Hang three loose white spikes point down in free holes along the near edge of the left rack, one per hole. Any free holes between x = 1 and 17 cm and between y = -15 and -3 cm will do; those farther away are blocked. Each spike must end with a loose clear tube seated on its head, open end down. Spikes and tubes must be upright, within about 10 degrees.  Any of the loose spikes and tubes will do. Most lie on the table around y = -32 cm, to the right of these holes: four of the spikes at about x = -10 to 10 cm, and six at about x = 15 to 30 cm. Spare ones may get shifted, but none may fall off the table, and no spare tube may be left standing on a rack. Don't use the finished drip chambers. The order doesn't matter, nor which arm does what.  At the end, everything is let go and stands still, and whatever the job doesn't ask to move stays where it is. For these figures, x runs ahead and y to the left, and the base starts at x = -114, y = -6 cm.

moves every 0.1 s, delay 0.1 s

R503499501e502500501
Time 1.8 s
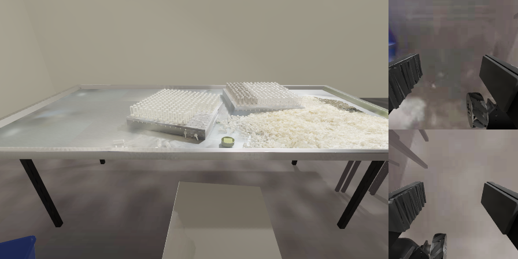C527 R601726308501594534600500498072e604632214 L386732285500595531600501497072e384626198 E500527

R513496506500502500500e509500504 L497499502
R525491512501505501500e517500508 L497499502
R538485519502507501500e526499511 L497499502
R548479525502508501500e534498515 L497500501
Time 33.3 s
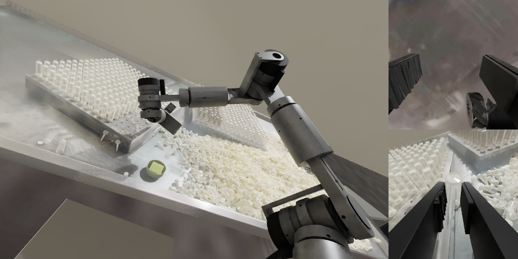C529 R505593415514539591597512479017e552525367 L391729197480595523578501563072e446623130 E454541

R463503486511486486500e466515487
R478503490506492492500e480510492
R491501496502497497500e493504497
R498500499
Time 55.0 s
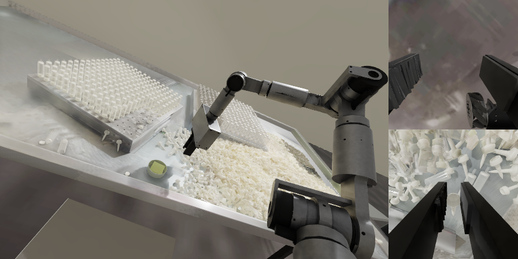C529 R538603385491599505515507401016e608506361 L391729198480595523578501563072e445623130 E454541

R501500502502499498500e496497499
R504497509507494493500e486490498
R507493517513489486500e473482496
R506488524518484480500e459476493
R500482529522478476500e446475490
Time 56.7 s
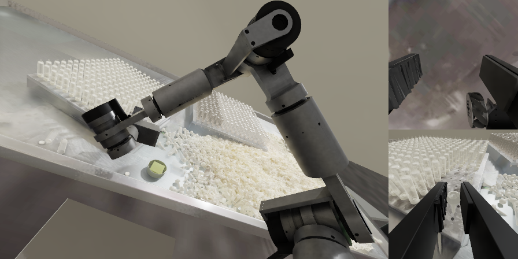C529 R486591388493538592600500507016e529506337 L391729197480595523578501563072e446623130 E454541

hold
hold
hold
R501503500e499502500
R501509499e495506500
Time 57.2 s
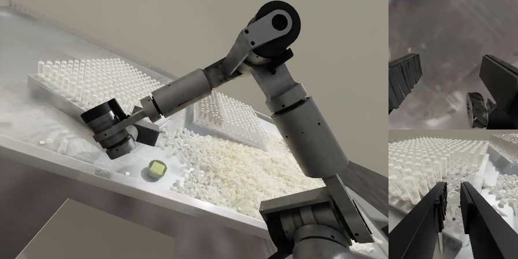C529 R486591388494538592600500507016e529506337 L391729197480595523578501563072e446623130 E454541

R501510499e495507500
R500506500e497504500
hold
hold
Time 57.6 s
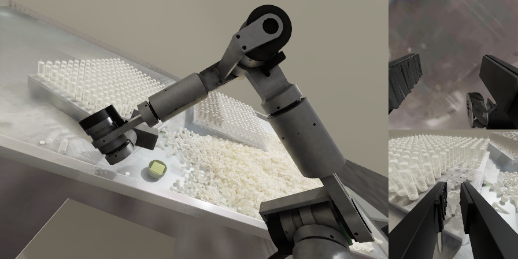C529 R486594387494538592600500507016e528508337 L391729197480595523578501563072e446623130 E454541

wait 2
R500501500
R500502500
R499504500
R499506500
R500507500
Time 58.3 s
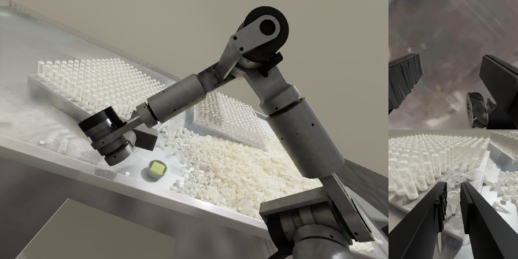C529 R486595387494538592600500507016e527509337 L391729197480595523578501563072e446623130 E454541

R501507500
R500506500
R500506500
R500507500
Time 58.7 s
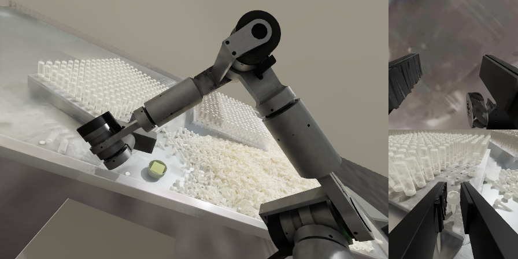C529 R486597387494538592600500507016e526511337 L391729197480595523578501563072e446623130 E454541

R500507500
R500507500
R500506500
R500504499
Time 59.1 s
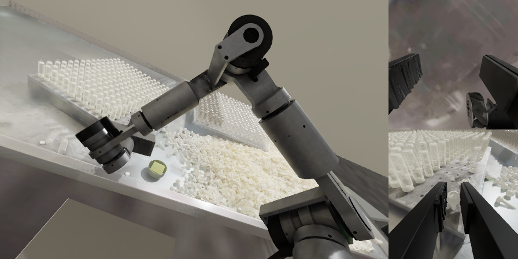C529 R486600388494538592600500507016e525512338 L391729197480595523578501563072e446623130 E454541

hold
R500500500500499500514
R500500500500500500513
hold
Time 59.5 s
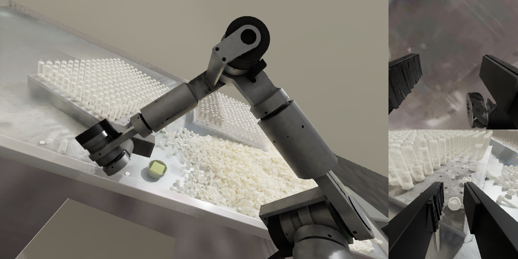C529 R486601387493538592600500507027e524513338 L391729197480595523578501563072e446623130 E454541

hold
hold
hold
R500487500
R500475500
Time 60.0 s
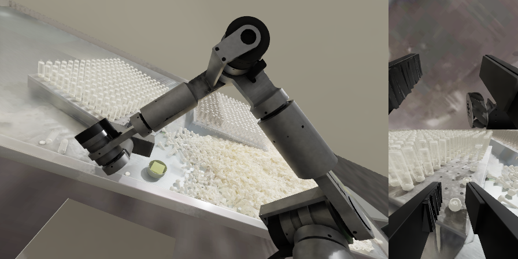C529 R486599387493538592600499507030e527510338 L391729197480595523578501563072e446623130 E454541

R500467500493502502500
R500464500485504503500
R500460501482505505500
R500461500482505505500
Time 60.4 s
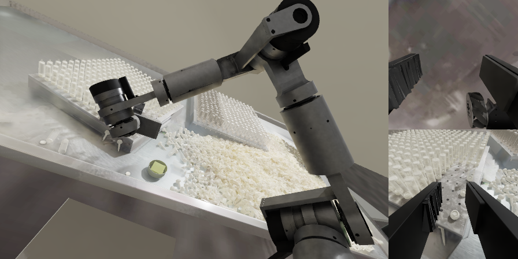C529 R486587387496550586600502504030e536502341 L391729197480595523578501563072e446623130 E454541

R499476501490503504500
R499493501498502502500
hold
hold
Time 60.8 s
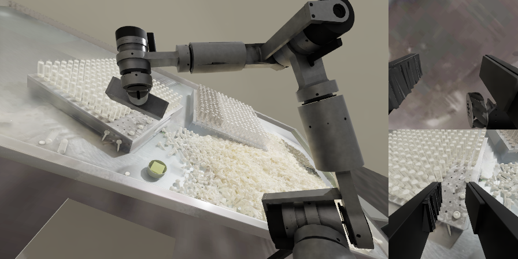C529 R486579387497560580600506499030e546497344 L391729197480595523578501563072e446623130 E454541

hold
hold
R504504501497501499500e503501504
R515515505491505497500e509507515
R528528509482510496500e517515527
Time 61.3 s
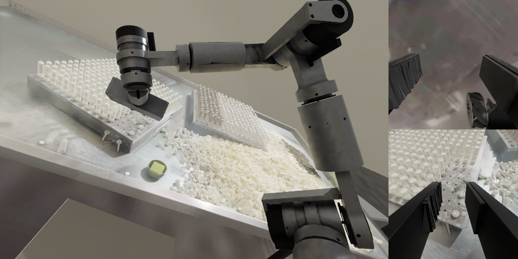C529 R487581387499563577600505497030e547498346 L391729197480595523578501563072e446623130 E454541

R539540509473514496500e526522537
R545545506466515497500e535529542
R546545502461515500500e543535543
R544540500460515504500e549538539
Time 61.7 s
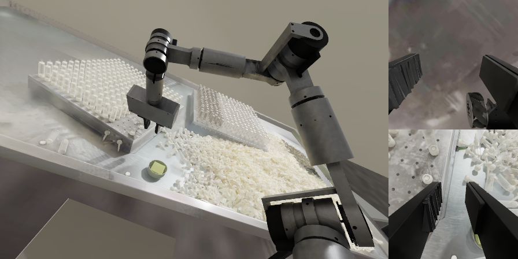C529 R506599390516592535597492477030e562509362 L391729197480595523578501563072e446623130 E454541

R540532501461515509500e553539532
R535522503465514514500e554538524
R530514508471513516500e553534516
R525507511478511516500e545528509
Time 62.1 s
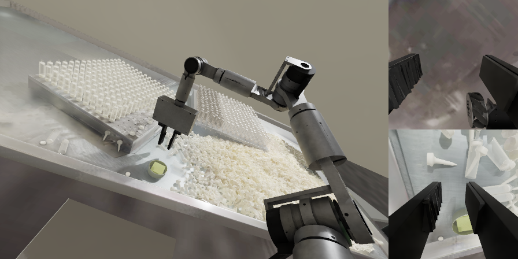C529 R519609390504599487593492465030e580522373 L391729197480595523578501563072e446623130 E454541

R520503511485509514500e536521504
R513501508492506509500e522512501
R506501504497503503500e508504500
hold
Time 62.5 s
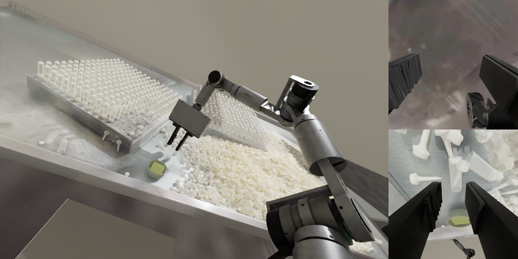C529 R527610394485594469589500455030e593530375 L391729198480595523578501563072e445623130 E454541

hold
hold
hold
R500504499500496500500
R499509498500492500500
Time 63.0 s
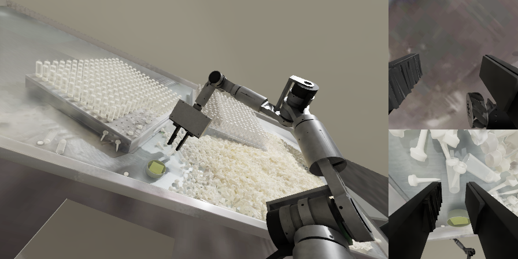C529 R527610394485594469590500457030e593531375 L391729197480595523578501563072e446623130 E454541

R499512497500495500500
R499514497
R499514497
R500509499
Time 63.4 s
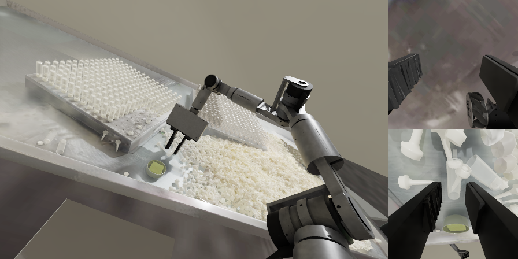C529 R526615393487594468593500462030e591532376 L391729197480595523578501563072e446623130 E454541

R500506499
R500505499
R501504501
R502502504
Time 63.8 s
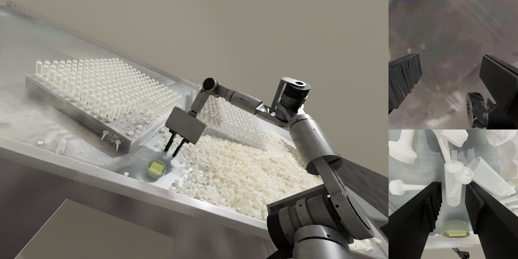C529 R526618393487594468593500462030e591532376 L391729197480595523578501563072e446623130 E454541

R502501505
R502501505
R501501503500500500481
R500500501500500500481
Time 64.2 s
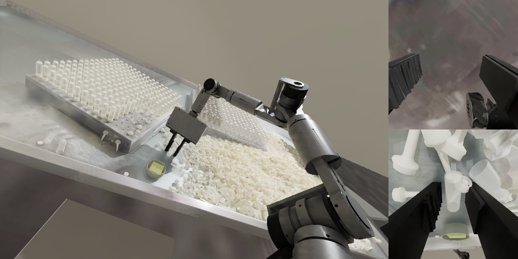C529 R527618395487594468592500462018e591533376 L391729197480595523578501563072e446623130 E454541

R500500500500500499493
R500500500500500500495
R499500500500500500494
R500500499500500500494
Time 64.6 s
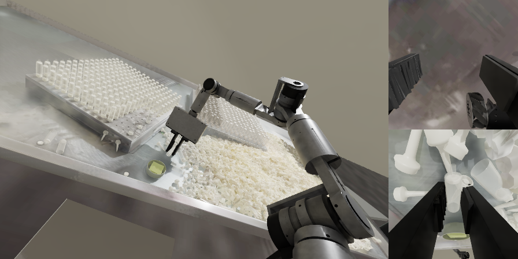C529 R527618395487594468593500462017e590533376 L391729197480595523578501563072e446623130 E454541

R501500500500500500504
hold
R500485500
R500470500
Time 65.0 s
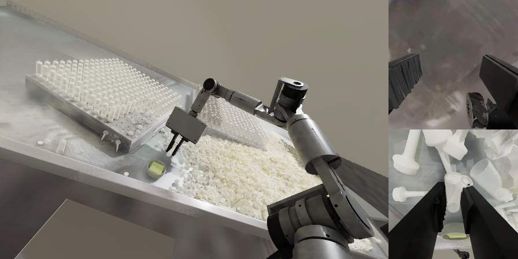C529 R527618395488594468593499462017e591532376 L391729197480595523578501563072e446623130 E454541

R494464494508501498500
R489464486516502496500
R487462484518501496500
R489463484518502495500
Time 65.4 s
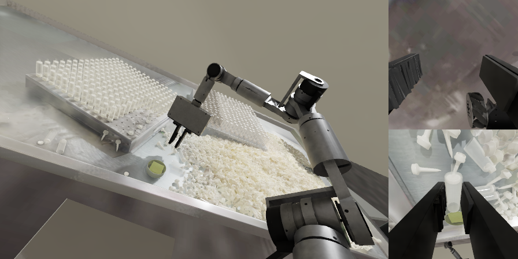C529 R525604391492598482591500459017e594526374 L391729197480595523578501563072e446623130 E454541

R493478491511501498500
R497492498503499500500
hold
hold
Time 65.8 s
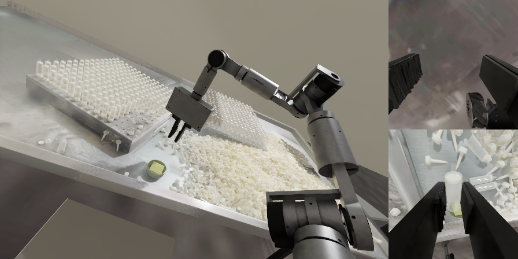C529 R522596388494600494591503459017e594520371 L391729197480595523578501563072e446623130 E454541

hold
hold
R502502502502500498500e497498500
R506507507506501492500e486494499
R510511513512502484500e471489498
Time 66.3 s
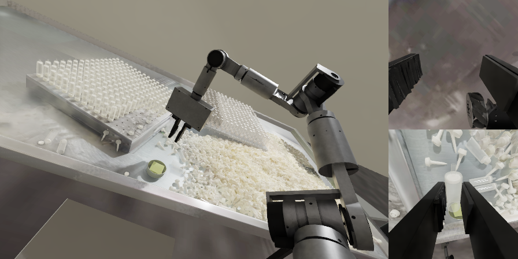C529 R524597389499600498591500458017e589518371 L391729198480595523578501563072e445623130 E454541

R512512520518501478500e455487495
R510510525524500474500e443487492
R504504528530499473500e433491487
R493497528534496475500e427498482
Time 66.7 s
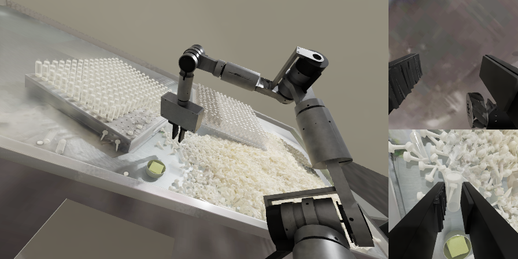C529 R528601400534588532587483453017e569515367 L391729197480595523578501563072e446623130 E454541

R479491524537493479500e424506477
R464488515537489484500e425514471
R451488504535485488500e430520467
R443491493532483493500e438525465
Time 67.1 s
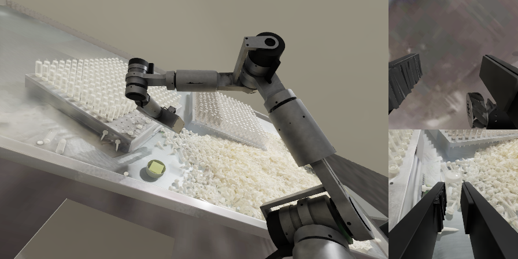C529 R517596407545553572588487455017e543517358 L391729197480595523578501563072e446623130 E454541

R441496483527481497500e448527465
R447499478521482499500e460524469
R459501479514486501500e472519475
R475502485507492501500e484512485
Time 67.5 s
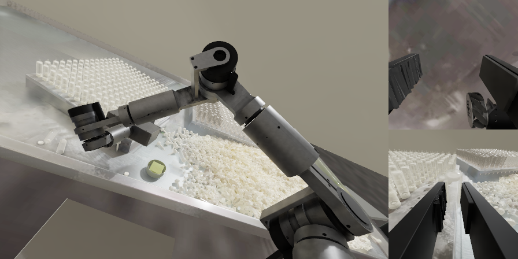C529 R493594400522519596597498477017e522527345 L391729197480595523577501563072e446623130 E454541

R491501494503497500500e494505494
R498501499
hold
hold
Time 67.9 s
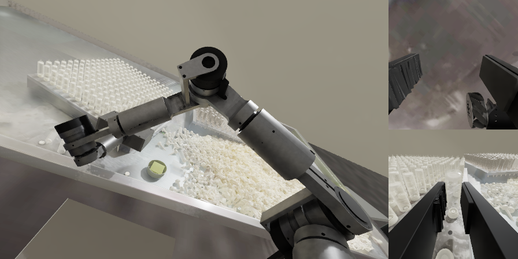C529 R491594399520516597598499480017e519530342 L391729197480595523578501563072e446623130 E454541

hold
R500503500e500502500
R500509501e498506501
R500510501e498507500
R500506500e499504500
hold
